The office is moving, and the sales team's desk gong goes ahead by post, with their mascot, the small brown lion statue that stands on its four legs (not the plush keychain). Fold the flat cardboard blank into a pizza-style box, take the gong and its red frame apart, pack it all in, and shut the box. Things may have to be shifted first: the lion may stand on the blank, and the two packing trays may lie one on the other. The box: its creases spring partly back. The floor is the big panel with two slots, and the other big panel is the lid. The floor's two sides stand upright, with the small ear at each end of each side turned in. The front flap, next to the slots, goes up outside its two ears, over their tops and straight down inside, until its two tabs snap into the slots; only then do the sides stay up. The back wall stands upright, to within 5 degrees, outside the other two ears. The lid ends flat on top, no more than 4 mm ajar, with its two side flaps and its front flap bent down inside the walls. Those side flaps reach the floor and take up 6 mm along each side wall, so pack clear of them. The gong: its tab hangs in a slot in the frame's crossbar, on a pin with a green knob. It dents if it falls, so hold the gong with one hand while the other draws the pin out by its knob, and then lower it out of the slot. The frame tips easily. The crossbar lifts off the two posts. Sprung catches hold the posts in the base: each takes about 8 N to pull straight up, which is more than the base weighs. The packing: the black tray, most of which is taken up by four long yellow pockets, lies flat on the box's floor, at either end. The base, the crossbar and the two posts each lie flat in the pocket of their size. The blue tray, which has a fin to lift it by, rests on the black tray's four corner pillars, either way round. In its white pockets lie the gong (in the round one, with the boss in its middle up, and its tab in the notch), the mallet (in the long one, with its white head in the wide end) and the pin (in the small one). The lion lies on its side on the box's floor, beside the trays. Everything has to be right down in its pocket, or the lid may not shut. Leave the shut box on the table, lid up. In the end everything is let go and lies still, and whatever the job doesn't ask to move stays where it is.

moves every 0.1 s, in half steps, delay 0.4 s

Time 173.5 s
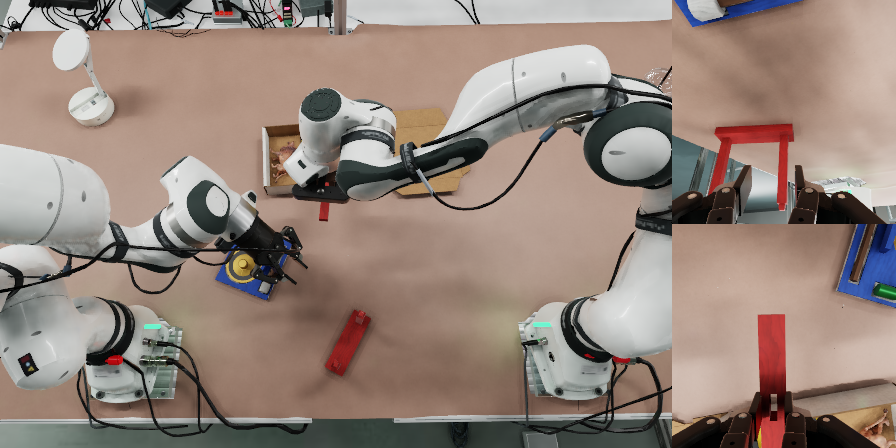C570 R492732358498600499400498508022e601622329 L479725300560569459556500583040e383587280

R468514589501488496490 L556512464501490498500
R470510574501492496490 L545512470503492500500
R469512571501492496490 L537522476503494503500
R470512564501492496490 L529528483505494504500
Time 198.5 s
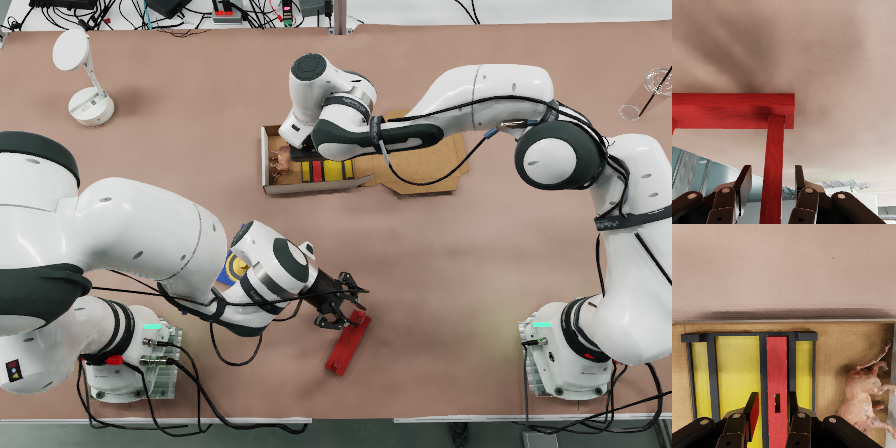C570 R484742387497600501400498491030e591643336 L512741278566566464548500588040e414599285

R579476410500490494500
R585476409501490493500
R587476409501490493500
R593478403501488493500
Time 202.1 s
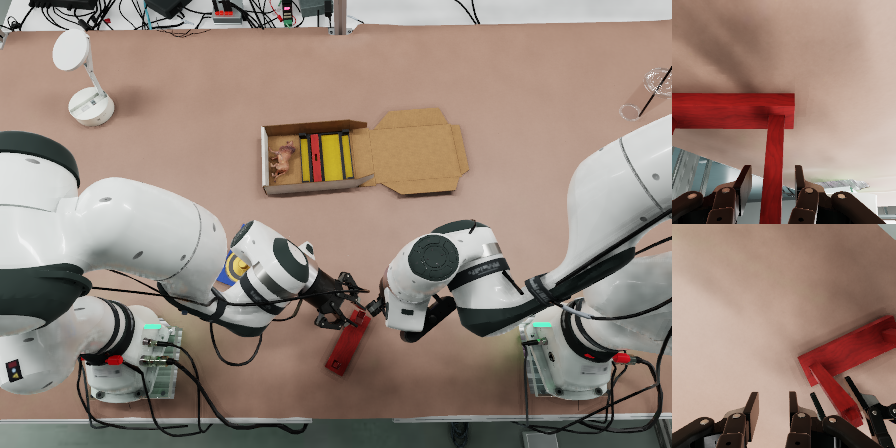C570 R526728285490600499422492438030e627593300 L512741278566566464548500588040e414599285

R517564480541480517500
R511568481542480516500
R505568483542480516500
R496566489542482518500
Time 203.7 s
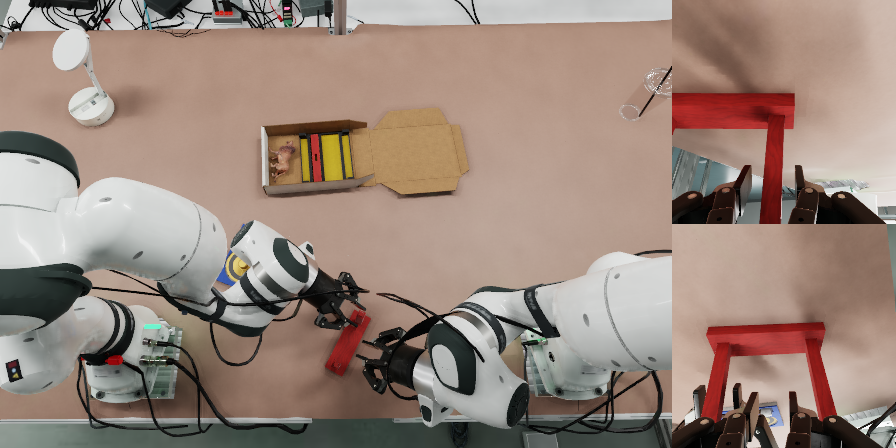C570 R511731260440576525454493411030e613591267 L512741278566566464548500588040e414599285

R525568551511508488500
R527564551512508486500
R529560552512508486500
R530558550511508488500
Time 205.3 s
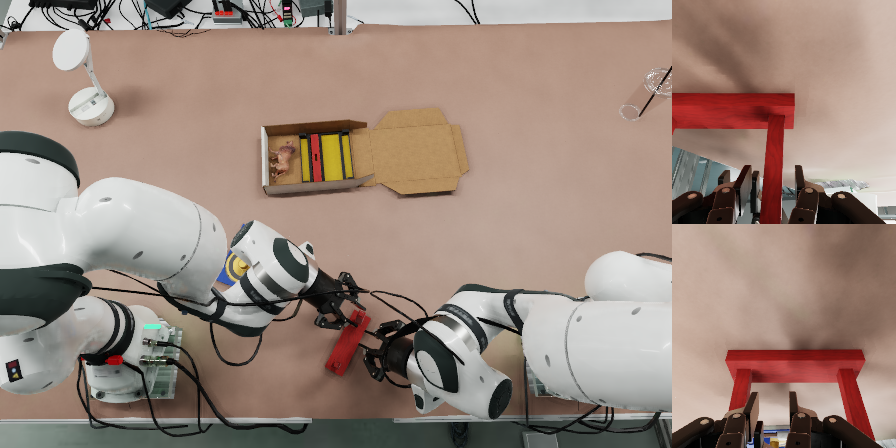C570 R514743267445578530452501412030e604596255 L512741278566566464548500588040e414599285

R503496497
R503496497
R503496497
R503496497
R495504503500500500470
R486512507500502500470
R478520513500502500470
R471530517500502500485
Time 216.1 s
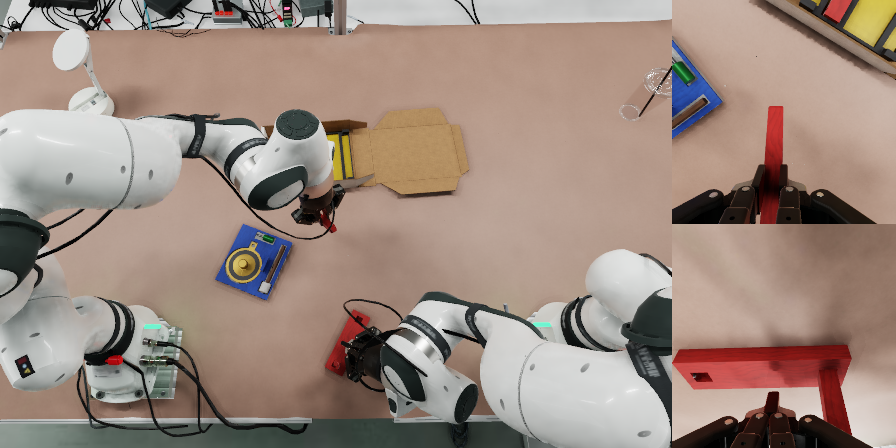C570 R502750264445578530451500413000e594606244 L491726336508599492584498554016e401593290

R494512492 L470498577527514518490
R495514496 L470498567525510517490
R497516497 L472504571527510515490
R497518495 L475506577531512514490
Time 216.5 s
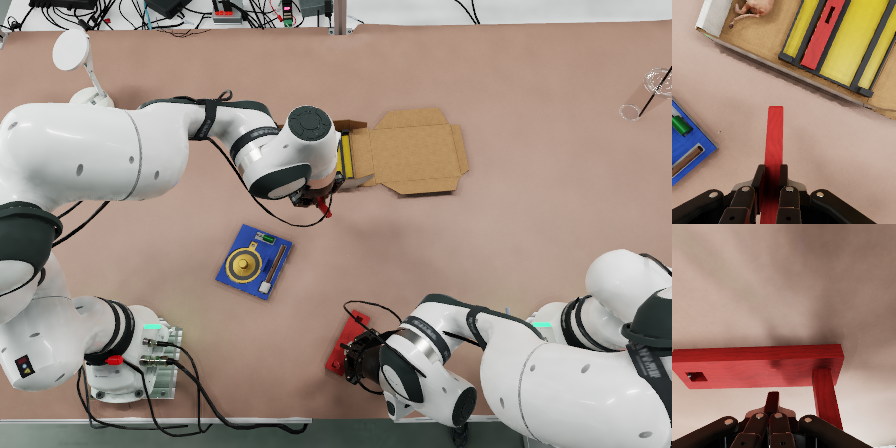C570 R501749263445578530451499413000e594606244 L488725347500600505589498545016e403595292

R497516495 L480504568528510511490
R498518493 L478508574532512509490
R498518493 L478508579533514508490
R498518493 L481506571529510507490
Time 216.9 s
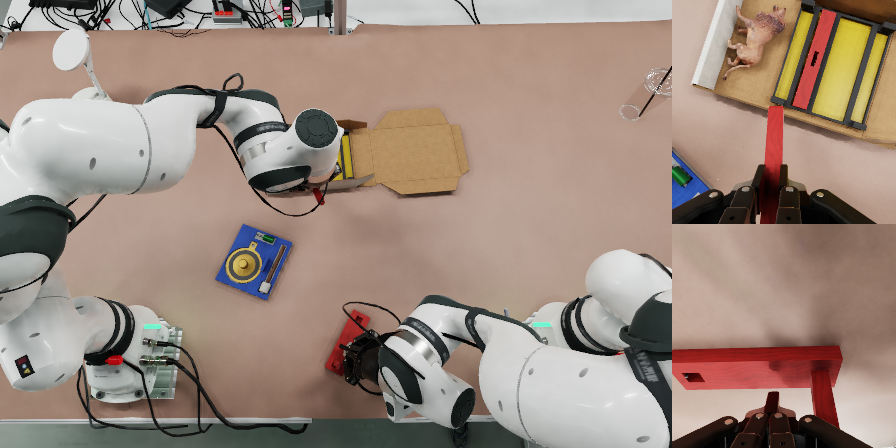C570 R501750263446578530452500413000e593606243 L484727358493598519593500536016e405596293

R495518493 L478512571529512507490
R494518495 L477516578532512506490
R495518496 L481514571530512505490
R494518498 L482518566529510504490
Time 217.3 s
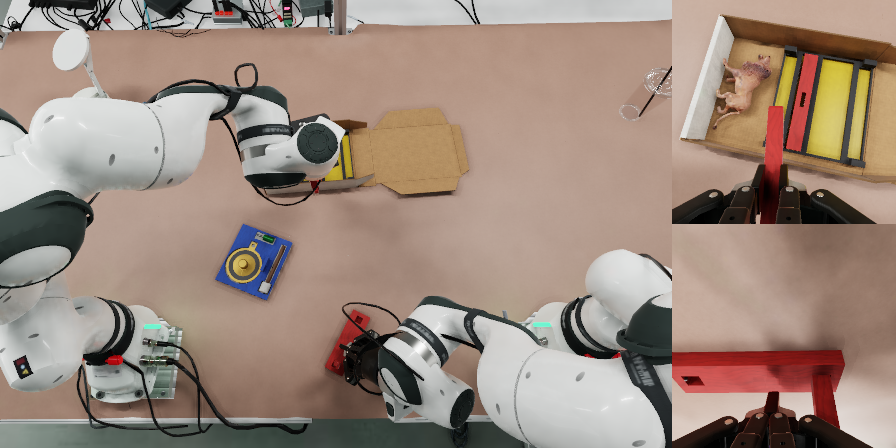C570 R501751263446578531452501412000e593607242 L482729370490593535596500526016e408598295

R494518498 L486518559526508501490
R494516498 L488516553524506500490
R493514499 L489512546520504499490
R494512500 L491506540517502499490
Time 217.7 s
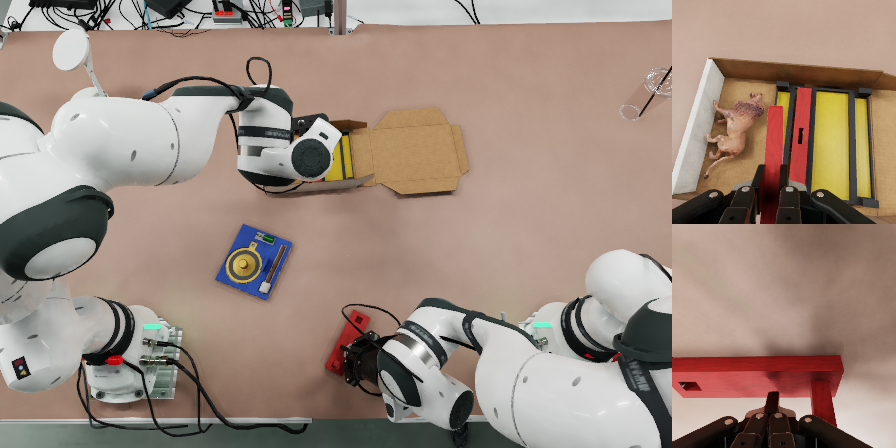C570 R501752262446578531452501412000e592608241 L478733381491587548599501517016e411601297

R494510500 L496496529513500498490
R494512500 L497492524511500496490
R494512498 L496490523511500496490
R493512499 L495490524512498495490
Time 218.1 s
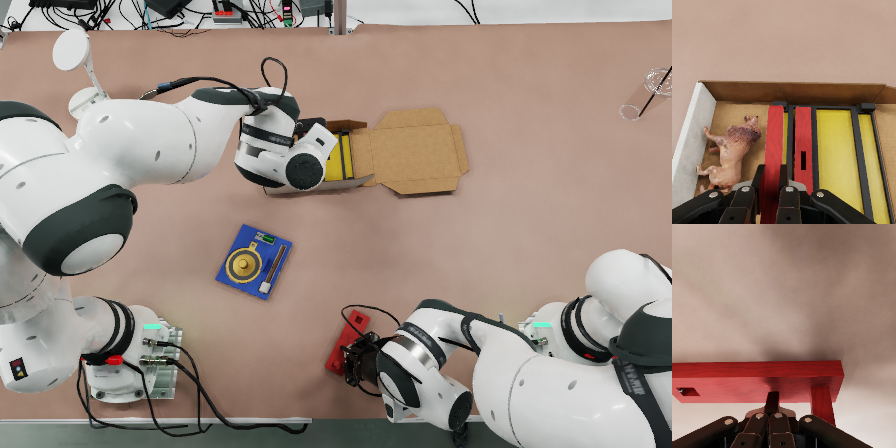C570 R501754262446578531451501413000e591609241 L476738388492582557599502511016e415604299

R494510500 L493492523512498495490
R496512499 L493494523511498496490
R497512500 L494494522511498496490
R497512500 L497490519508498497490
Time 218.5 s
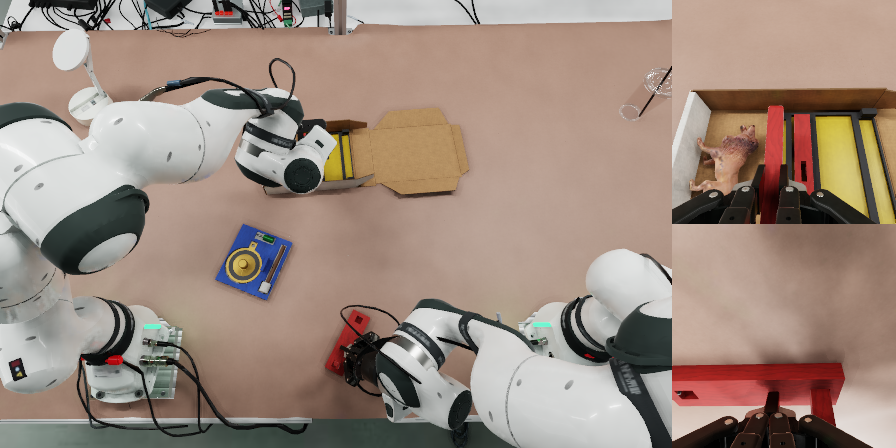C570 R501754262446579531451501413000e591609241 L476740391494579561600502508016e418606300

R497512500 L498486514507496495490
R497512500 L499484510507496495490
R497512500 L498480509505496494490
R497512500 L496480507505496494490
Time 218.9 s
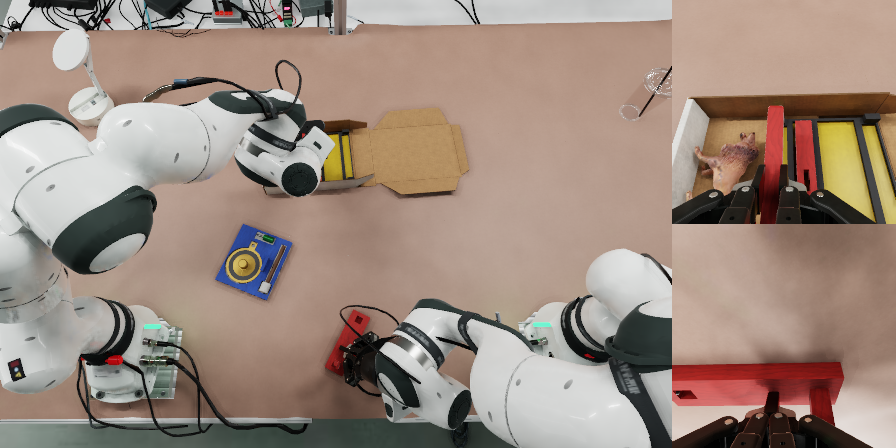C570 R501754262446578530451500413000e591609241 L475741393494577563600502506016e419607300

R499512502 L496480507505494494490
R499512502 L496482505504496495490
R499512502 L497486500
R499512502 L498490499
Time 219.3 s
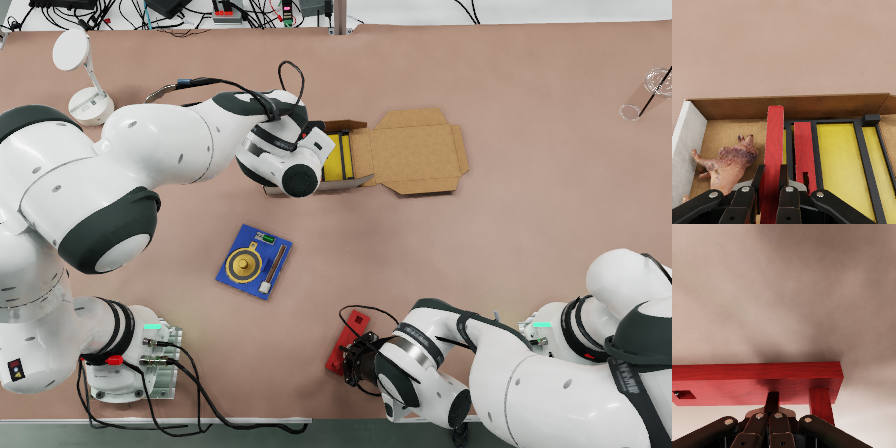C570 R501754262446578530452500413000e591609241 L476742394495577564600502506016e420608300

R499512502 L497492497
R499512502 L497494497
R499512502 L495494496
R499512502 L495496496
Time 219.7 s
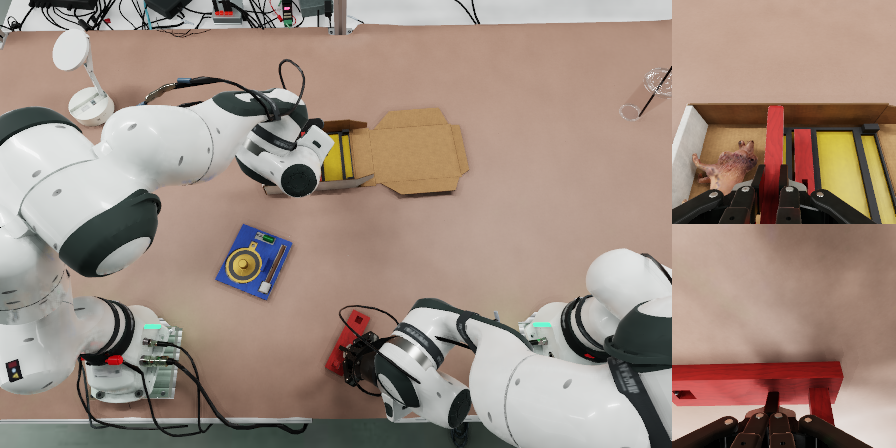C570 R501754262446578530452500413000e591609241 L476740395495575566600500508016e420608299

R499512502 L494498495
R499512502 L493502496
R499512502 L493502496
R499512502 L494502498
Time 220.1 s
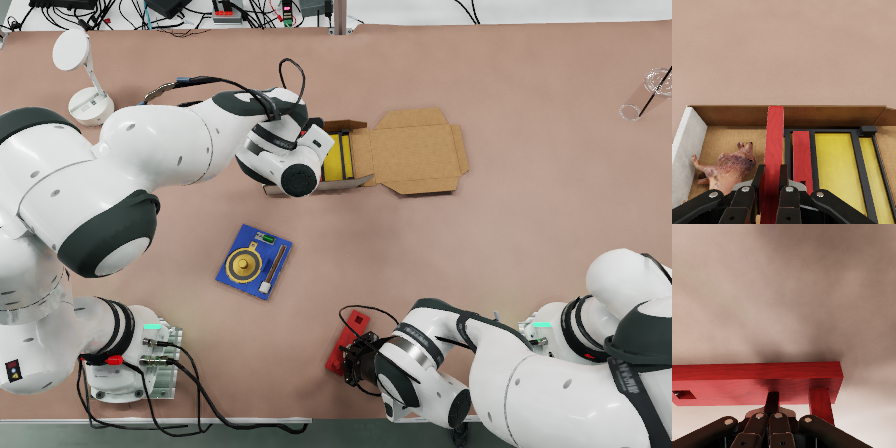C570 R501754262446578530452500413000e591609241 L476739395495575566600500508016e420608299

R499512502
R499512502
R499512502
R499512502
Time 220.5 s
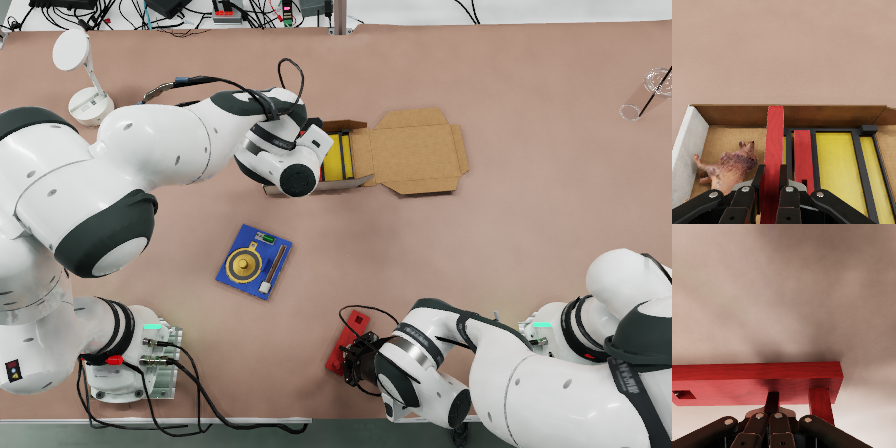C570 R501754262446578530452500413000e591609241 L475739394495575566600500508016e420607299

R499512502 L502514501
R499512502 L503526500
R499512502 L506542500
R499512502 L508558499
R499512502 L510566501500498500490
R499512502 L513570503
R499512502 L517556507
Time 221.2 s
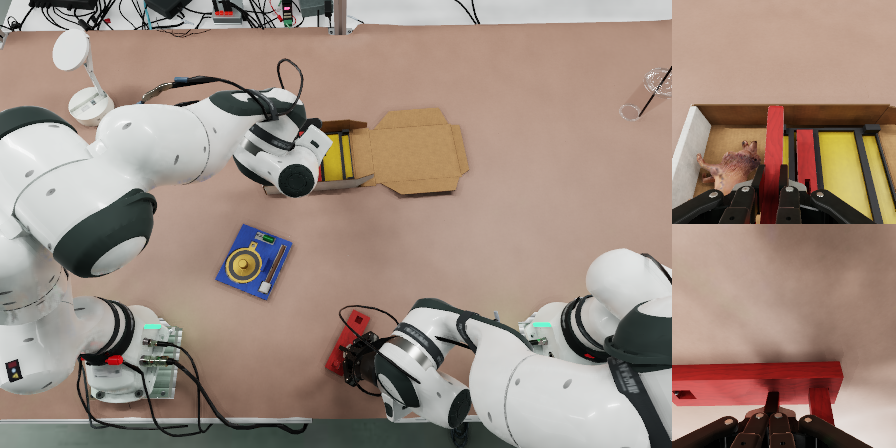C570 R501754262446578530452500413000e591609241 L475740394495575566600500507016e420607299

R499512502 L522540511
R499512502 L524526513
R499512502 L522518511
R499512502 L519514509
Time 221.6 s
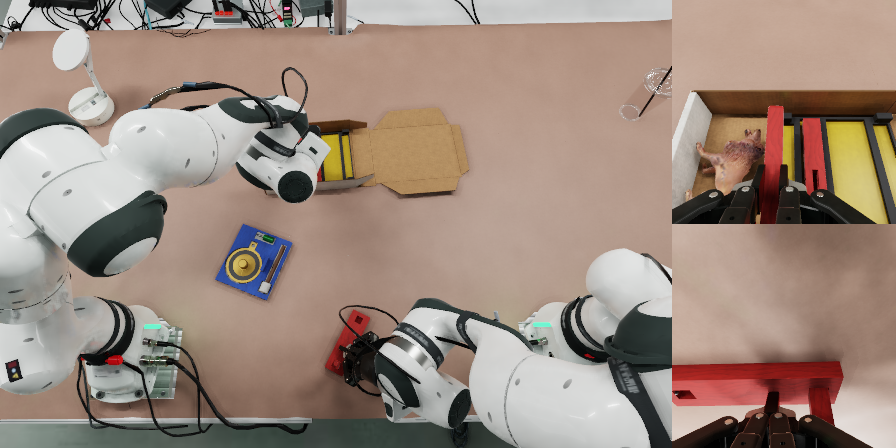C570 R501754262446578530452500413000e591609241 L473746393494576565600501508016e422609300

R499512502 L512512505
R499512502 L504516501
R499512502 L500518500
R499512502 L497518500
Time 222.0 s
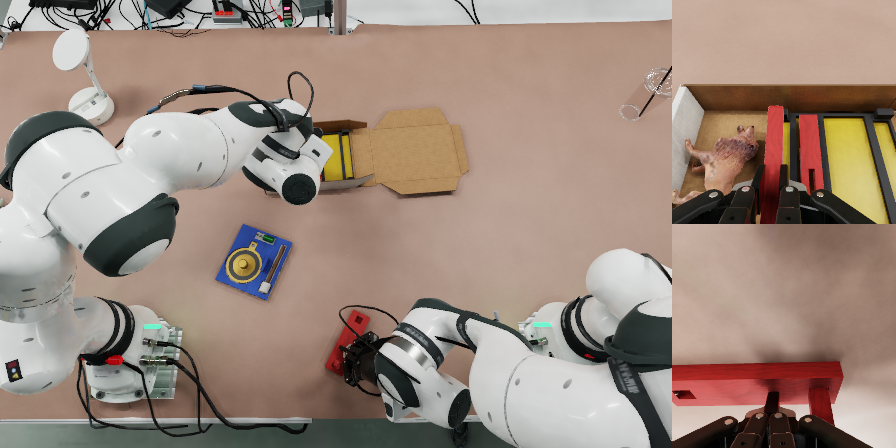C570 R501754262446578530452500413000e591609241 L475748394494575565600500508016e425612301

R499512502 L496518499
R499512502 L497510500
R499512502 L497504500
R499512502
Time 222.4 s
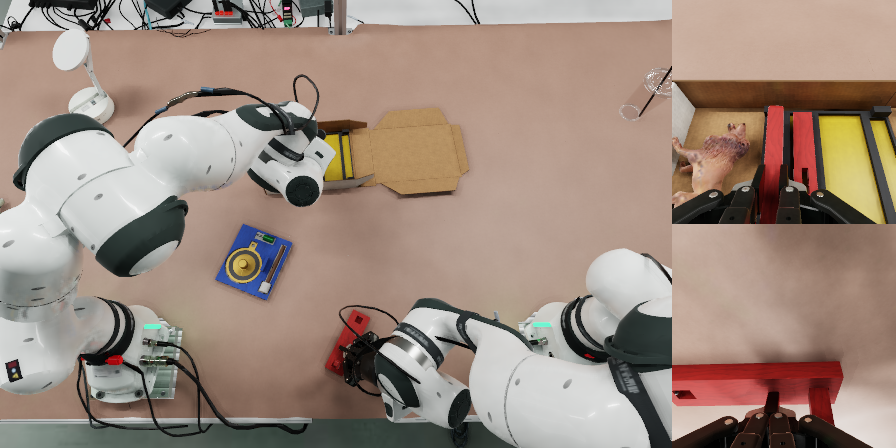C570 R501754262446578530452500413000e591609241 L476751394495575566600500508016e427614301

R499512502 L497496500
R499512502 L496494499
R499512502 L496496499
R499512502 L496500499
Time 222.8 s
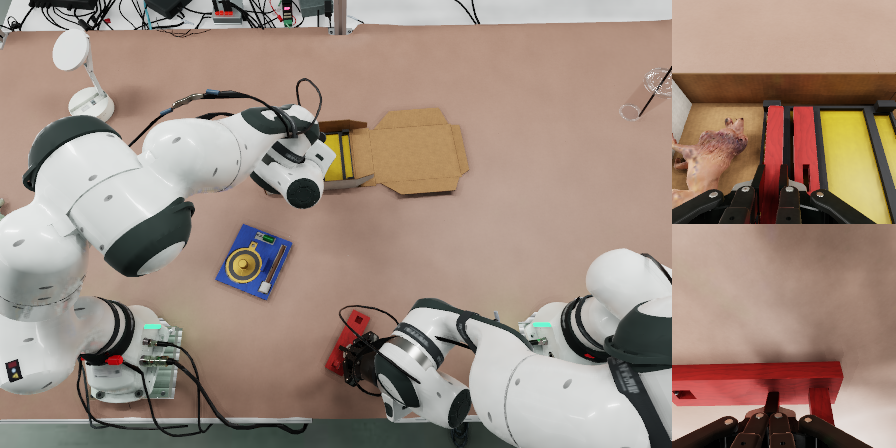C570 R501754262446578530452500413000e591609241 L476753394495575566600500508016e428616302

R499512502 L497506497
R499512502 L497510497
R499512502 L497514497
R499512502 L497516497
R499512502 L497516500
R499512502 L499514502
R499512502 L500510506
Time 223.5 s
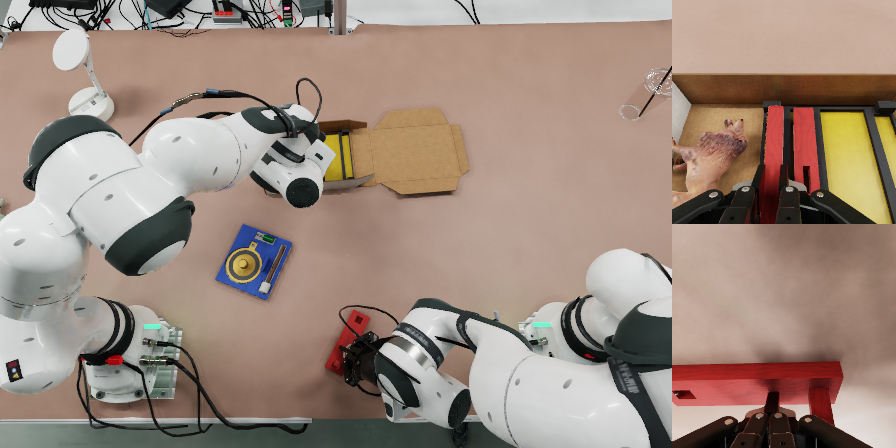C570 R501754262446578530452500413000e591609241 L476754395495575566600500508016e428616302

R499512502 L500508506
R499512502 L502506504
R499512502 L503506503
R499512502 L502506501
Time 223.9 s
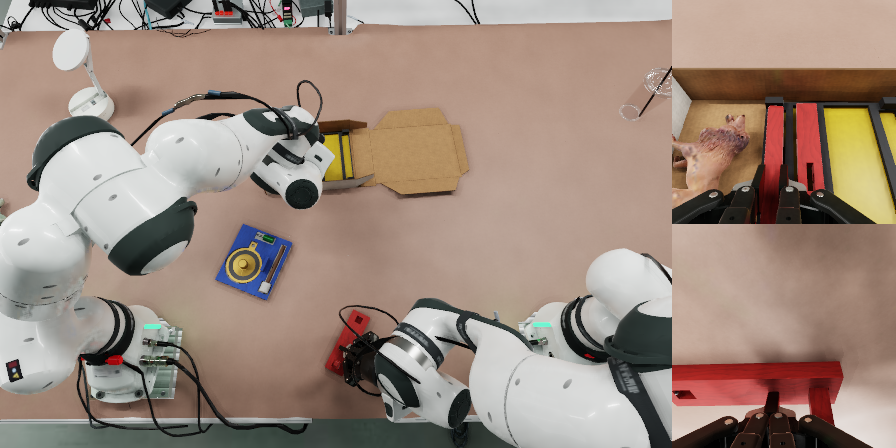C570 R501754262446578530452500413000e591609241 L475755394495575566600500508016e428617302

R499512502 L502506501
R499512502 L502506501
R499512502 L502506501
R499512502 L502506501
R499512502 L500506500
R499512502 L500506500
R499512502 L500504500
R499512502 L500504500
R499512502 L500504500
R499512502 L500504500500500500514
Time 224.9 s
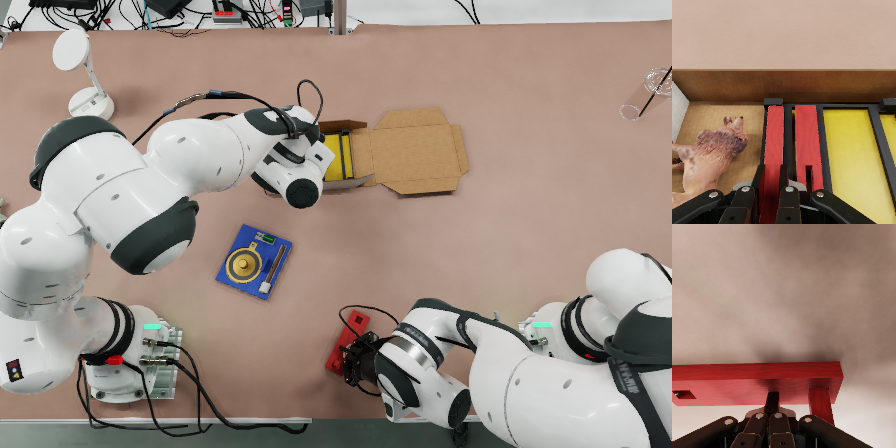C570 R501754262446578530452500413000e591609241 L476755395495575566600500508016e429618303

R499512502 L498504499500500500508
R499512502 L498504499500500500508
R499512502 L498504499
R499512502 L500504497
R499512502 L497504497
R499512502 L497504497
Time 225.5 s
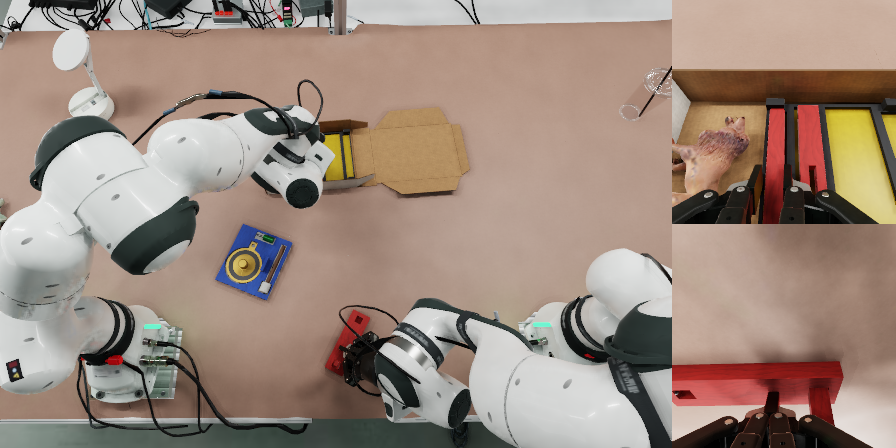C570 R501754262446578530452500413000e591609241 L476755395495575566600500508024e429618303

R499512502 L497504497
R499512502 L497504497
R499512502 L497504497
R499512502 L497504497
R499512502 L497504497
R499512502 L497504497
R499512502 L497504497
R499512502 L495490496
R499512502 L495476493
R499512502 L494456495
R499512502 L495438496
R499512502 L497422492
R499512502 L496408486497498500500
R499512502 L490406457486490501500
R499512502 L482408426477484502500
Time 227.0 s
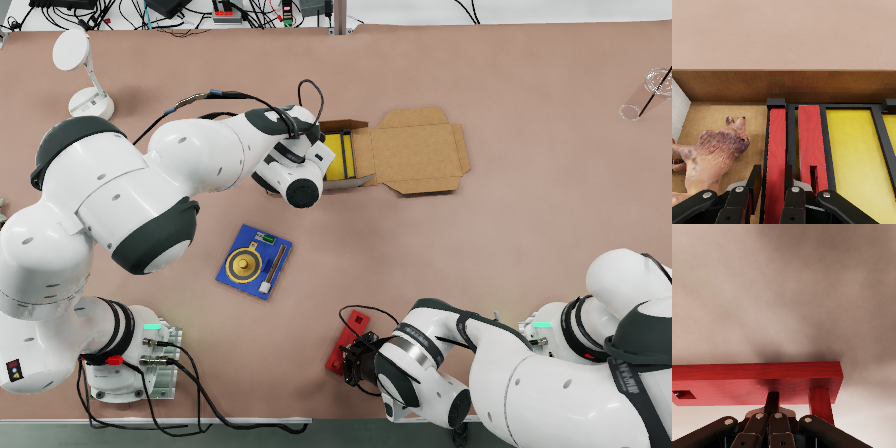C570 R501754262446578530452500413000e591609241 L476755395495575566600499508023e429617303

R499512502 L478422419476486503500
R499512502 L474430405473484500500
R499512502 L470438394469482499500
R499512502 L470444391467482498500
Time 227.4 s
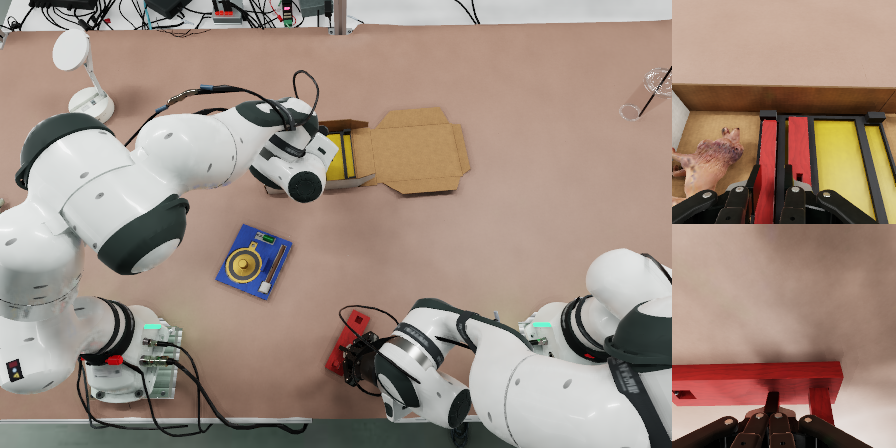C570 R501754262446578530452500413000e591609241 L479749395495576565600498510023e426614302

R499512502 L470448386464482498500
R499512502 L470452383464482495500
R499512502 L470456386464482495500
R499512502 L471458384464482495500
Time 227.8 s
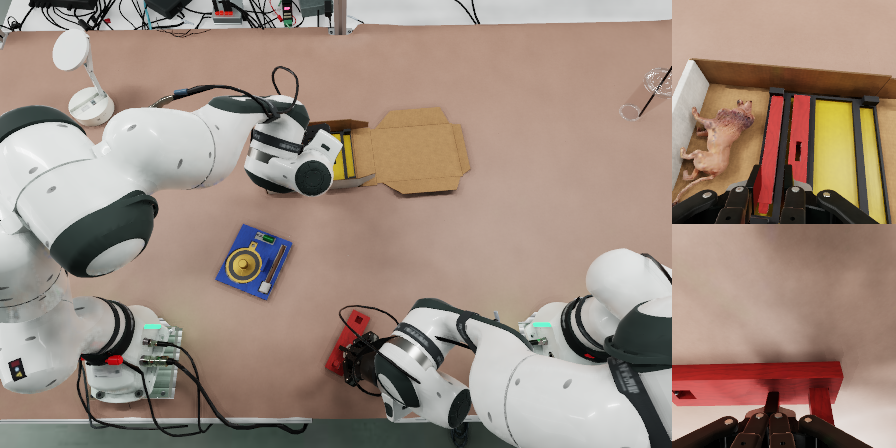C570 R501754262446578530452500413000e591609241 L480743384492583554598498519023e419607299

R499512502 L471460381463482494500
R499512502 L471462387466484494500
R499512502 L471460384465486491500
R499512502 L471460381467486489500
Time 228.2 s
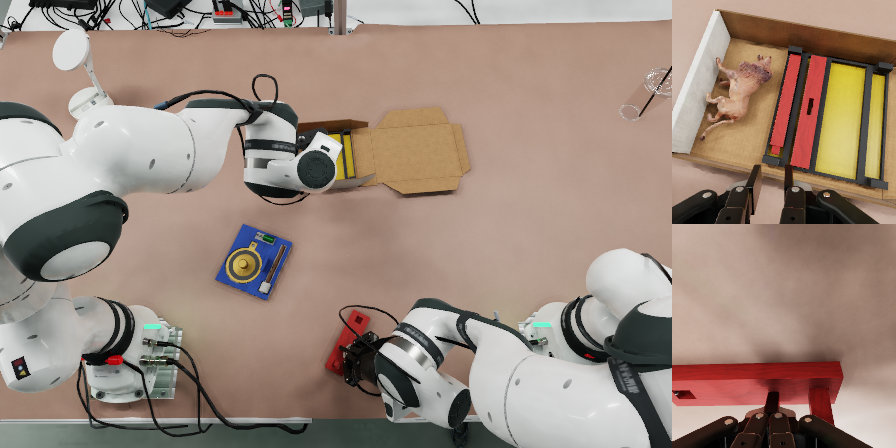C570 R501754262446578530452500413000e591609241 L480740370490591540596498529023e413602297

R499512502 L471460384467486489500
R499512502 L472460383465486488500
R499512502 L472458380467484487500
R499512502 L473460386468486488500
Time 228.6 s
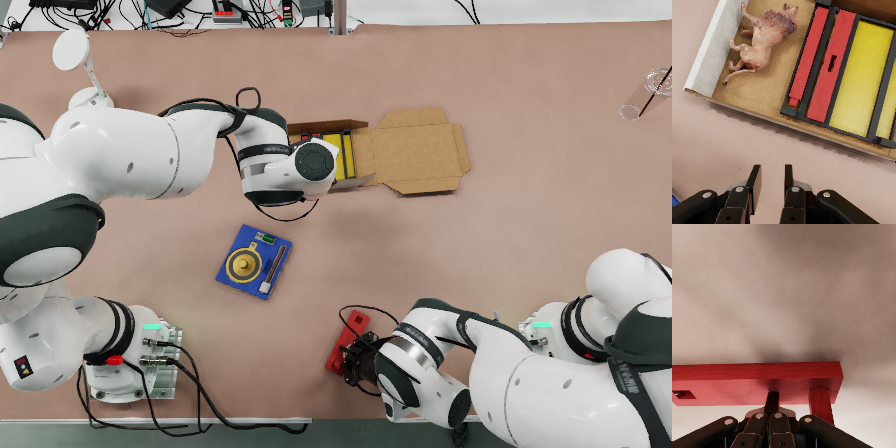C570 R501754262446578530452500413000e591609241 L481739357492597524592498539023e409599295

R499512502 L471460384468486485500
R499512502 L472458380468486482500
R499512502 L473460386470488482500
R499512502 L474460387472486481500
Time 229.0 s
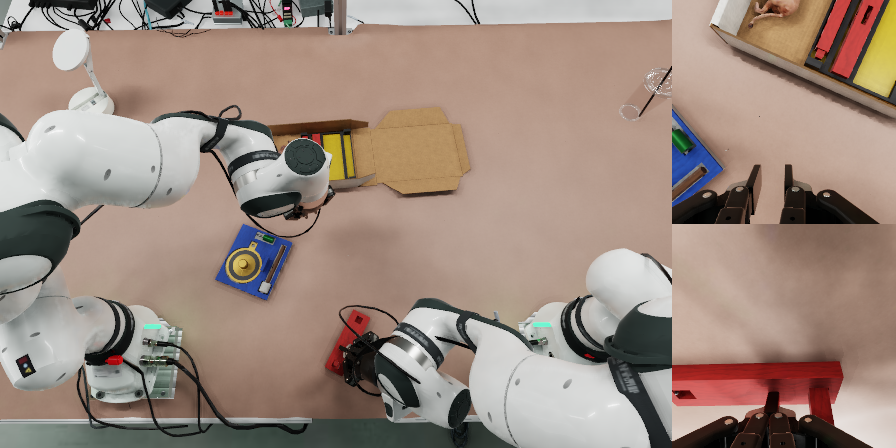C570 R501754262446578530452500413000e591609241 L481738343497600509587499549023e405596293

R499512502 L477460384472486478500
R499512502 L477462390474486478500
R499512502 L477462390476486476500
R499512502 L477462390474486475500
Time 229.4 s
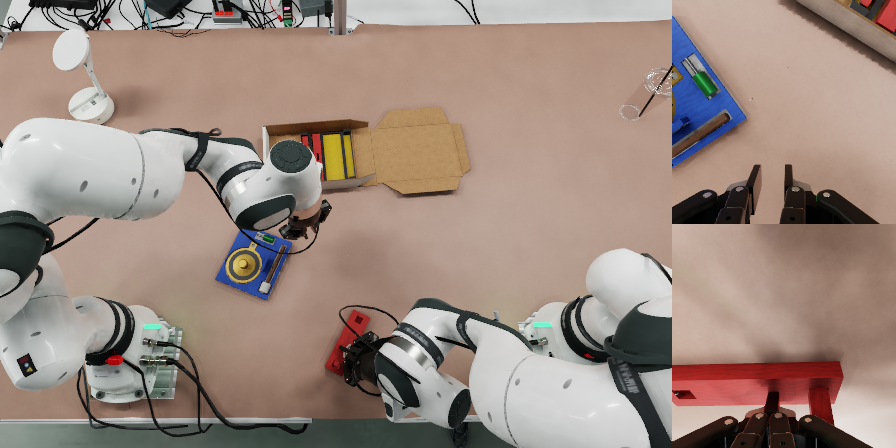C570 R501754262446578530452500413000e591609241 L481736328503600494582501557023e401593290

R499512502 L477462392477488475500
R499512502 L477462390478488473500
R499512502 L480460387478486473500
R499512502 L480460389481486473500
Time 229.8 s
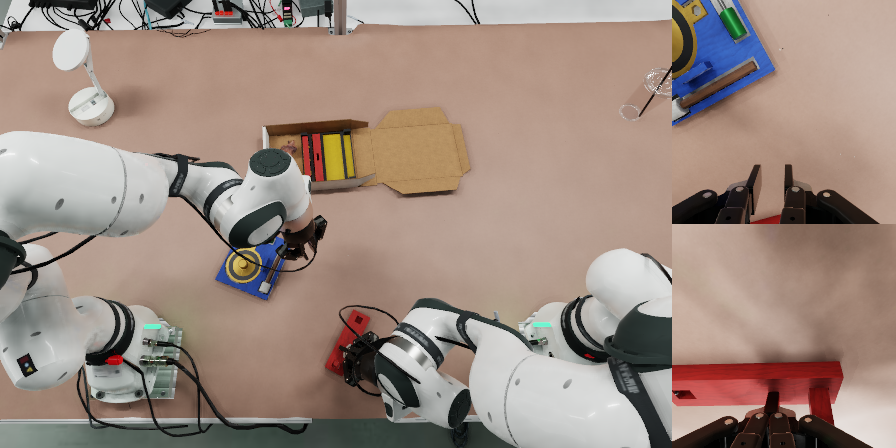C570 R501754262446578530452500413000e591609241 L482735314514597481575502566023e397591286

R499512502 L480460389483486471500
R499512502 L480460389481486470500
R499512502 L480462395484486470500
R499512502 L480462395484486470500
